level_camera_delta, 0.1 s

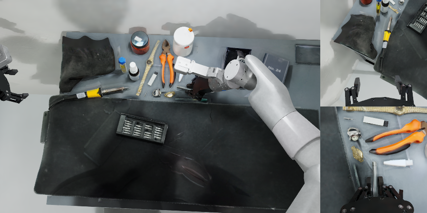R 97 1193 379, -49 86 13, 25 0 97, 14. L -391 1006 333, 51 82 27, 47 0 -88, 70. Camera 1208, 0 97 26, 100 0 0

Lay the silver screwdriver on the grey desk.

R500502499500500500509 L500500500500500500501
